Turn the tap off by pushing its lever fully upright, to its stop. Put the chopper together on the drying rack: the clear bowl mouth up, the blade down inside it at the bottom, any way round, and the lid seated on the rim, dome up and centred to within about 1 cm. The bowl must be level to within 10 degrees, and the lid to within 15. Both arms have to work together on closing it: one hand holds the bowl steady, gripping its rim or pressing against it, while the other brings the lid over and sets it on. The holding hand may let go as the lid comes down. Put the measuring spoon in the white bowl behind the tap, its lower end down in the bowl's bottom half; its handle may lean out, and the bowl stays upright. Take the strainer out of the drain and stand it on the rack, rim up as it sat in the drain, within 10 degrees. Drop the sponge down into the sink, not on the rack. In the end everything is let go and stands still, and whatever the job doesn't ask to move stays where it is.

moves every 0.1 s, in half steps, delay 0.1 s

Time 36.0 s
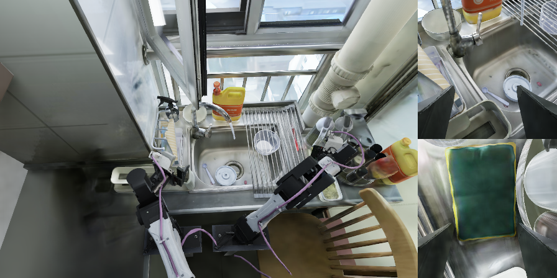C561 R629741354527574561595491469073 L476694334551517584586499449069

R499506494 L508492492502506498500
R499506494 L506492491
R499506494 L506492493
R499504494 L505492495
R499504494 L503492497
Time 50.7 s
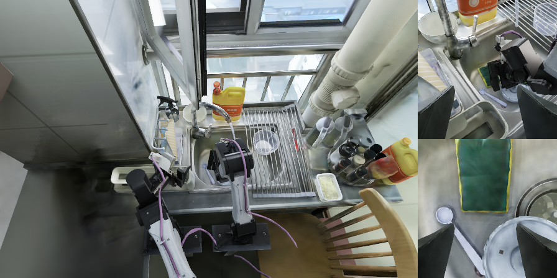C561 R513777367495575566598515490069 L476693333553516583584499446070

R519454496494484488500
R518462494494482490494
R520470486490484490495
R521466488492484490500
R513466507502486492500
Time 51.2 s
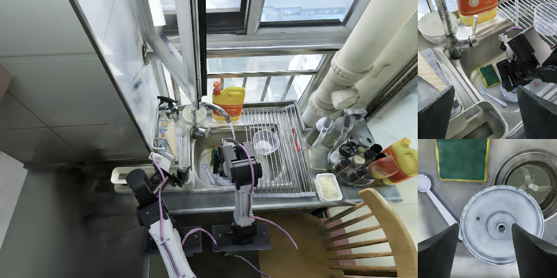C561 R519774359497584554600507495060 L476693333553516583584499446070

R510468510501488494494
R511472505499488494494
R510470509501490494500
R509466516503490495500
R509468514503490495500
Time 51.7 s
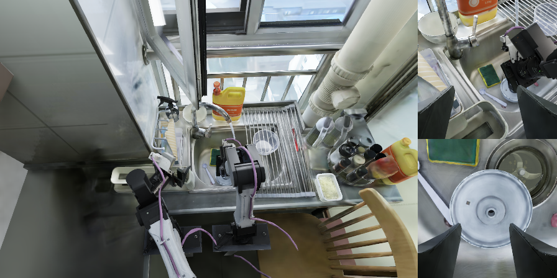C561 R522772355498588547600503500054 L476693333553516583584499446070

R509468516503492495500
R508466520503492495500
R504468526507492497500
R503468533511494498500
R500470537513494499500
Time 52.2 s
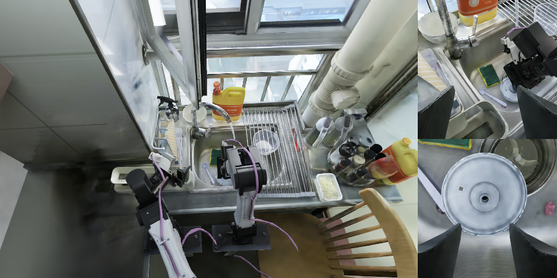C561 R523772351499591542600500503054 L476693333553516583584499446070

R498470534513496499500
R498470534512496501500
R498472534512496501500
R499476531510496500500
R498486516
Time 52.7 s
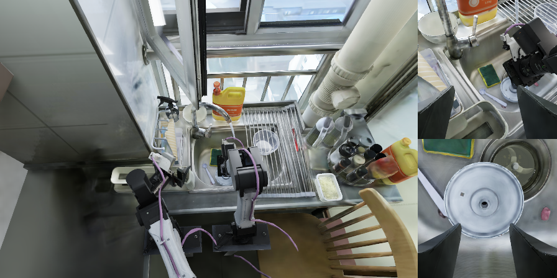C561 R523769354498589545600500504054 L476693333553516583584499446070

R499494506
hold
hold
hold
R499522504491500502500
R499540506487500505500
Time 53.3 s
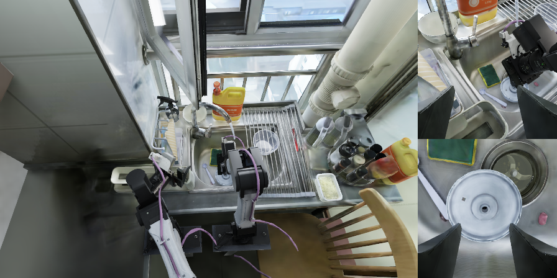C561 R523768356498589546600500506054 L476693333553516583584499446070

R497556505482500506500
R497564487478500507500
R497552485482500506500
R497542485487500503500
R499540485489500502500
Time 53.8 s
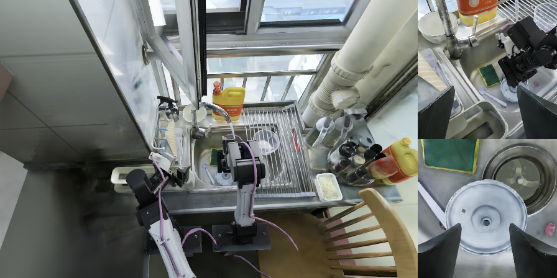C561 R523774359495591541600504505054 L476693333553516583584499446070

R500542484489500502500
R499542485491500502500
R501538488494500501500
R501538488494500501500
R501536488492500500500
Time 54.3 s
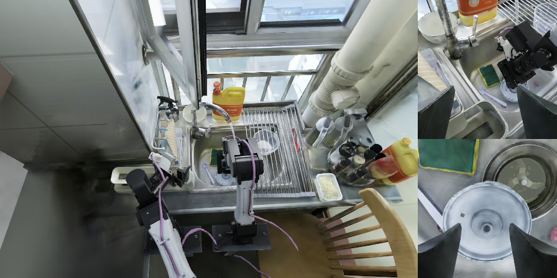C561 R523778359493592539600505505054 L476693333553516583584499446070

R501530486492500500500
R501524486494500501500
R501522486494500501500
R502522484494500499500
R501522486494500499500
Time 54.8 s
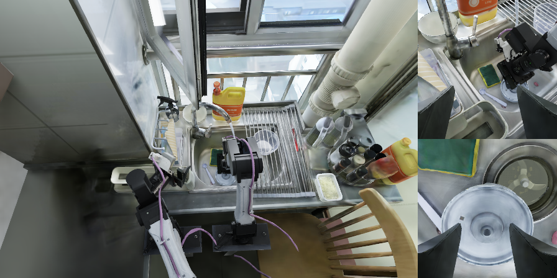C561 R522780359493592538600506505054 L476693333553516583584499446070

R501518486
R502512490
R501506496
R501504496
R501502496
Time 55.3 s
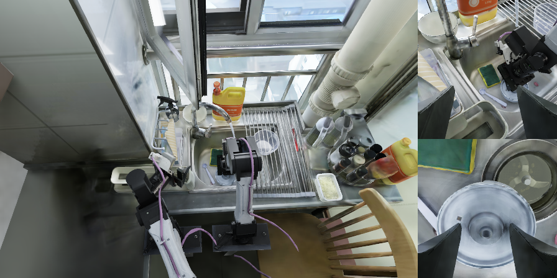C561 R523782358493593536600506505054 L476693333553516583584499446070

hold
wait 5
R500500498500500500474
R500500498500500500474
R501500496500500500486
R501502496498500500491
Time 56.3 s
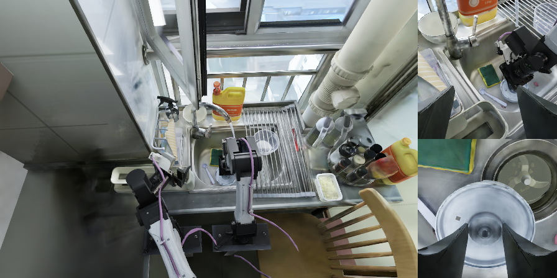C561 R523782358493593536600505505038 L476693333553516583584499446070

R501500496498500500491
R501500496500500500491
R499500496
R499502496
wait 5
R501500496498500500514
R501500496498500500509
R500500498498500500505
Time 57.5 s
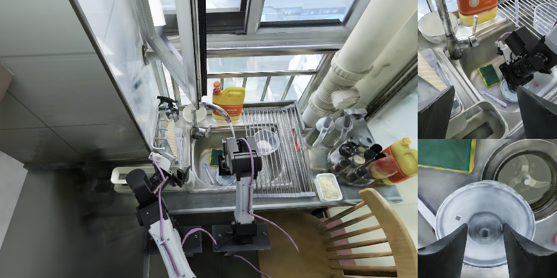C561 R523782358493593536600505505045 L476693333553516583584499446070

hold
hold
hold
hold
R499500504498500498500
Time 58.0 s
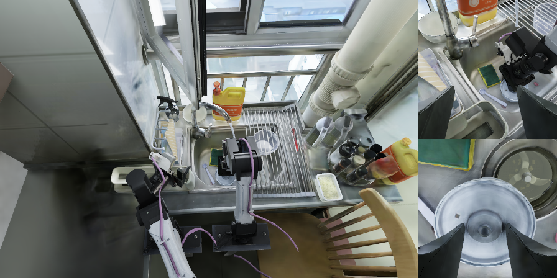C561 R523782357493593535600505505047 L476693333553516583584499446070

R500502502497500495500
R499502506497500493500
R498502510496500491500
R496500509497500493500
R497500512
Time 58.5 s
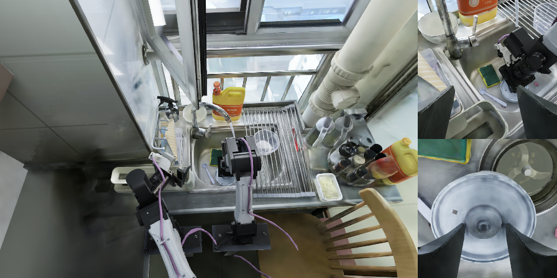C561 R523783355496595531600503505047 L476693333553516583584499446070

R497500512
R497500512
R497500512
R498498510
R497500503
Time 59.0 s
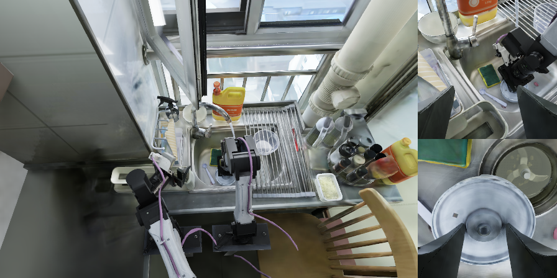C561 R523783356497595531600502506047 L476693333553516583584499446070

hold
hold
hold
hold
hold
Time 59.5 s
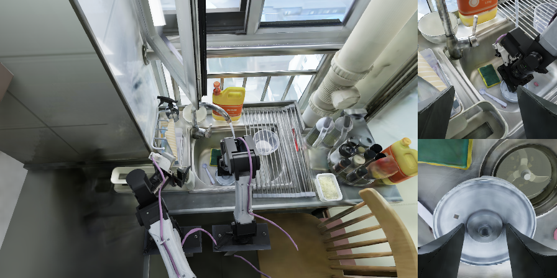C561 R523783356497595531600501505047 L476693333553516583584499446070

R500500500500500500482
R500500500500500500482
R500500502500500500489
R500500502500500500489
R500498502502500500489
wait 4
R500470498 L509498498499494496500
R500440498 L519496498497490493500
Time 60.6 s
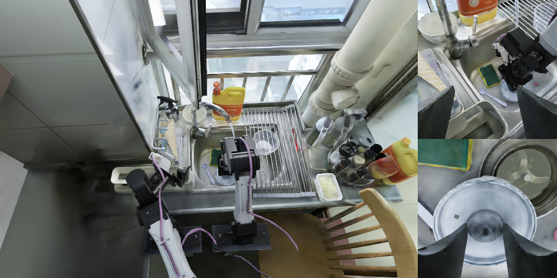C561 R523783357497595531600501505040 L477693333553516583584499446070

R498410502504504509490 L523496497496486489500
R493392515514508518490 L519504498493482486500
R491412512514508520490 L508514502489482487500
R492420498511510525490 L505518503489480487500
R491420486507512532490 L505518503489480487500
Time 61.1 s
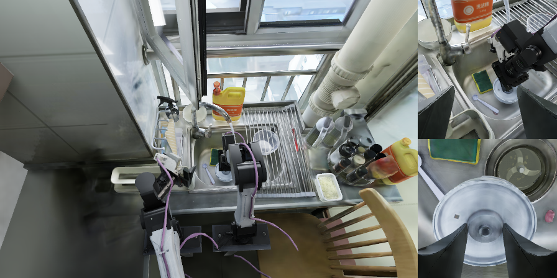C561 R522768358494594535600506502040 L482689332551513585586496449070

R489420485509512533490 L506518501491482488500
R482412496514514538490 L503522503489480487500
R479408491512512540490 L505522503489480487500
R483418486508512537490 L506520501489480487500
R480414489512512540490 L503520503489478487500
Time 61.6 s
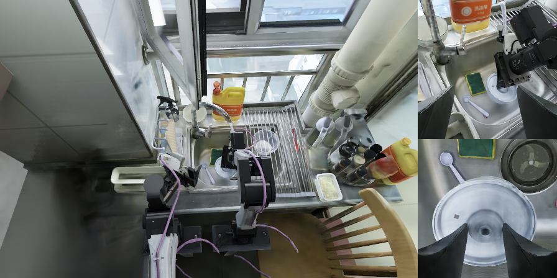C561 R522755356482590540597522495040 L487689331548512587587490453070

R478410489511512541490 L501520504489478487500
R481416485510512539490 L499520504490478490500
R478412489512512540490 L499520504490476490500
R478408487511512541490 L501520504490476490500
R479416485510510539490 L497520505492476492500
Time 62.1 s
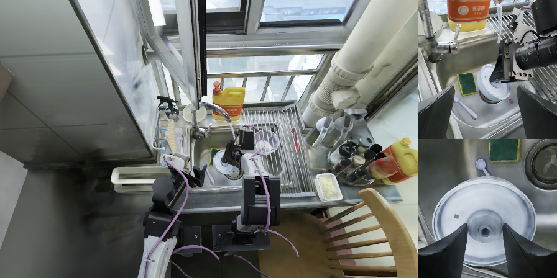C561 R520739356469581549590542488040 L491688331544512589589482458070

R478412487512510540490 L495518505492476490500
R477406484511510541490 L497518505492476490500
R481412485512510540490 L497516505492478490500
R480406487513510542490 L496516507492476492500
R478402487513510544490 L500516508492476490500
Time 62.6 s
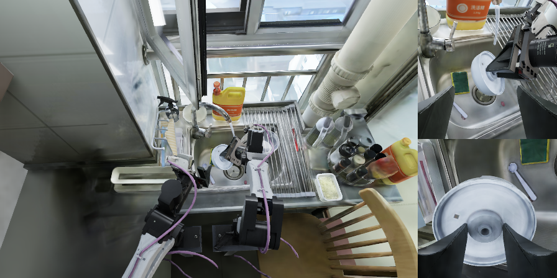C561 R519722355458569559577562483040 L495689330539513591590475465070

R479410485510508539490 L500514508492478492500
R479404485511508541490 L498512508492476490500
R480404487512508540490 L498508508494476490500
R482404488512508538490 L501504506496478491500
R484426490510504529490 L492502506497480493500
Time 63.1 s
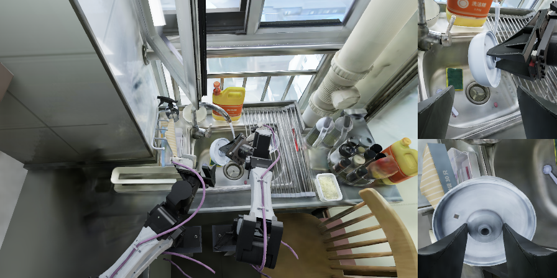C561 R517707353450555567560578481040 L499690330533515593591469472070

R487434493509504525490 L490500506497482495500
R489438493509504523490 L493498505499484494500
R491436494512504521490 L497496503499488494500
R493438494512502519490 L497494503499488494500
R494448492509500516490 L497494503499490496500
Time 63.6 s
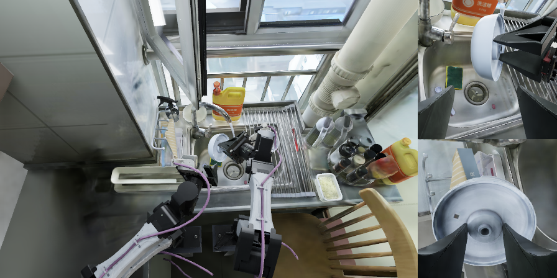C561 R515698353448546572549585480040 L500691330528516595592466479070

R494454492509500514490 L499492504501492496500
R494452492509500512490 L498488502501492494500
R495450493511500513490 L498486502501492494500
R495454493511500513490 L500488502501492494500
R495458495510498510490 L498488502501494496500
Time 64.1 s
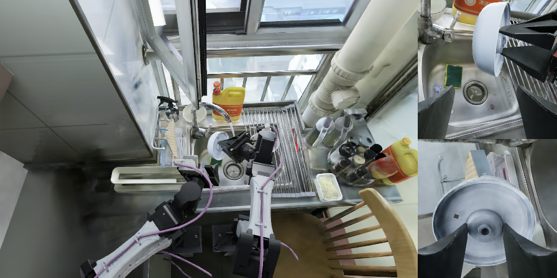C561 R515694352447542574542589480040 L501691330526517595592464482070

R495468493509498506490 L496488501503494497500
R497474493507496504490 L496486501503494497500
R497474493507496504490 L496488501
R497474493507496504490 L495490503
R497474493508496502490 L498494502
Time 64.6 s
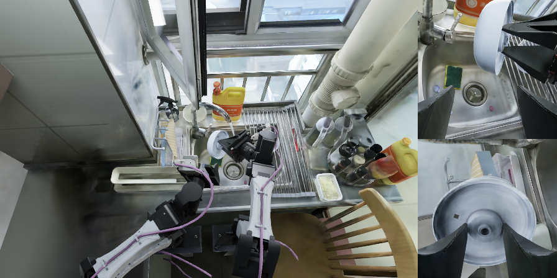C561 R514693353446540574540590480040 L501690330524516596591463484070

R497478493508496502490
R499482496506498501490
R498488500
R500492502
R500494502
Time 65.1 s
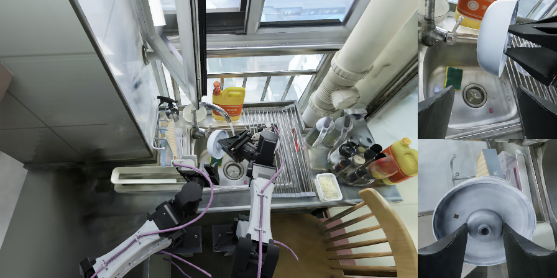C561 R514690352445537575539591483040 L500690330523516596591463485070

hold
hold
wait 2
L505502522498500502500
L509502541498498502500
L510506547495498503500
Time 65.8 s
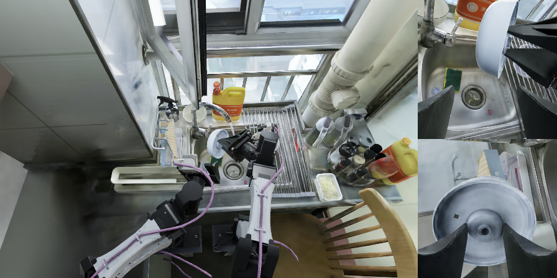C561 R514689352445537575539591484040 L501689332521515597591462486070

L510510529497502505500
L509504523
L507500522500502502500
L505502524
L504504519
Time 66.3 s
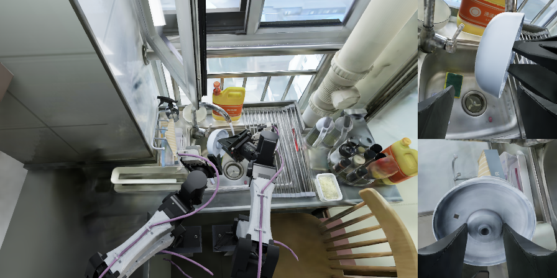C561 R514689352445537575539591484040 L502690338519517597592462489070

L502500517
L502498517500502502500
L504500517
L502500517
L500500510
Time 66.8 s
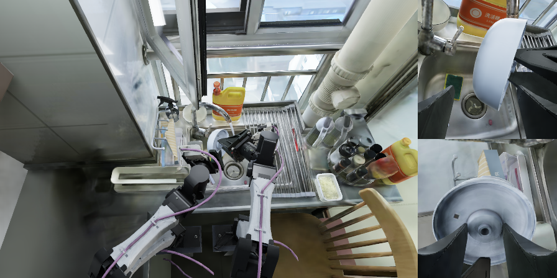C561 R514689352445537575539591484040 L504691343518518597592462490070

L499498506
hold
L498496502
L498496502
L498496502
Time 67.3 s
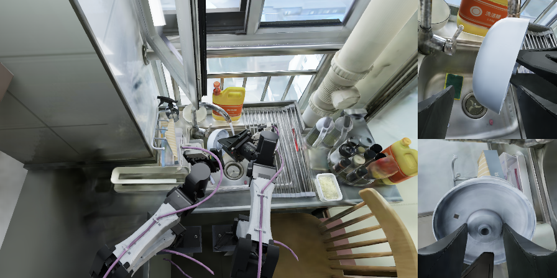C561 R514690352445537575539591484040 L504691344518519596592463490070

hold
hold
L498498500500500502460
L498498500500500500460
L498498500500498500466
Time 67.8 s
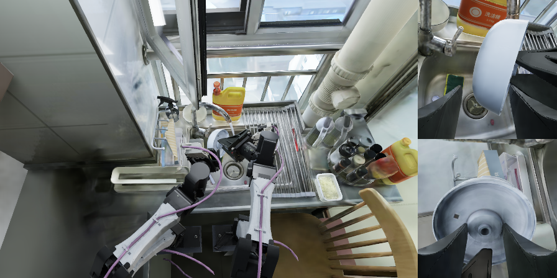C561 R514690352445537575539591484040 L504691344519519596593464489053

L498504500500498500487
L498502500500498500488
L498504500498498500488
L498502500498498498488
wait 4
R500502500500500500514
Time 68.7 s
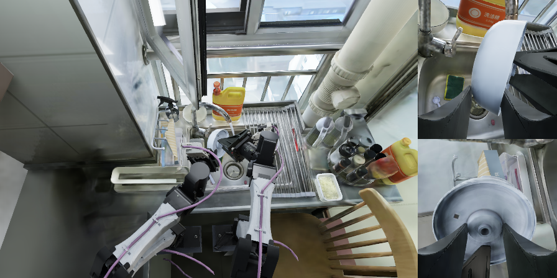C561 R514689352445537575539591484040 L504691344519519596593465488031

hold
R500502500500500500496 L502498500500500498489
R500504498498500500487 L502496500502500500490
R500504498498500500492 L500496500503500503490
R498504498
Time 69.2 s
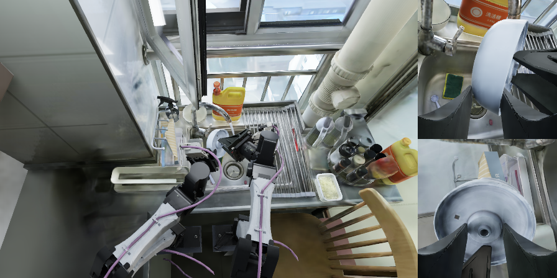C561 R514689352446537576539591484040 L504691344518519596592462490029

R498504498
R498504498
R498504498500498500510
R498504498500498500510
R498504498500498500506
R500504498
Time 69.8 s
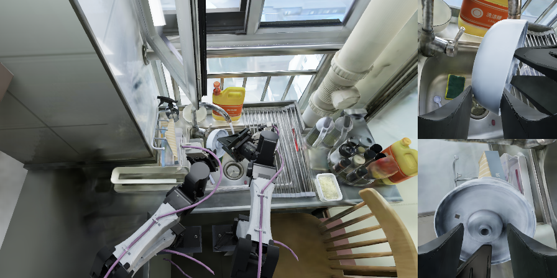C561 R514689352445536575539591484049 L503691344518519596593465490029

R500504498
R500504500
R522494483
R543482463
R538474470
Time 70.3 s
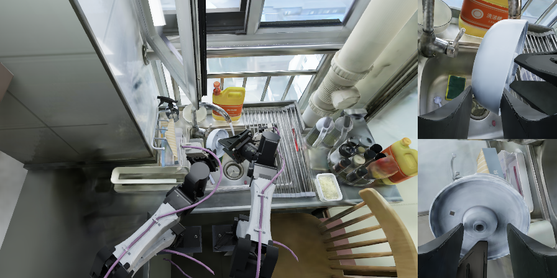C561 R516690350445539574537591480049 L503691344518519597593465490029

R529482480511492488500 L494498501504504511490
R527502480508488483500 L486494499507508524490
R525538491504486474500 L482490498509510533490
R517562508504482466500 L482488498510512539490
R509572514502484466500 L486492499508514537490
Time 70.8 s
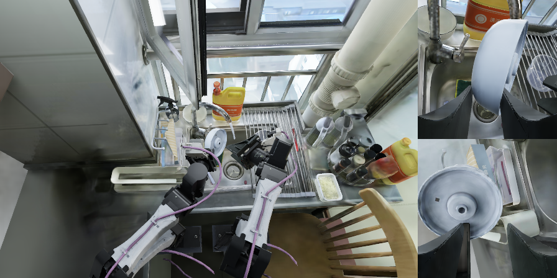C561 R523692345446543572544588481049 L501689344517517597596474487029

R509584514498486465500 L488490499508514537490
R509596514496488462500 L488486499510516537490
R508608510490488465500 L490486498508516537490
R508612508488490464500 L488484497510516537490
R510614509488490462500 L490480498510516537490
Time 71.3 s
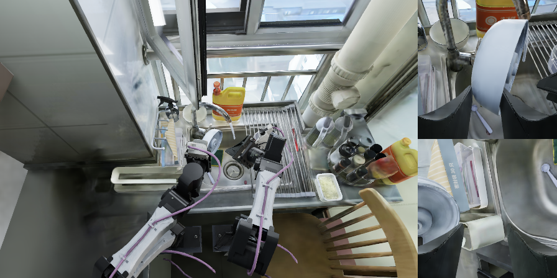C561 R523705348449554567563577487049 L497688344519516597598497481029

R511610507488490462500 L490476500510516535490
R511612505488490462495 L490476500510516535490
R513614505488490462495 L490470500513516534490
R512610503488492462500 L492466498513516532490
R513612499486492462500 L492464498515516534490
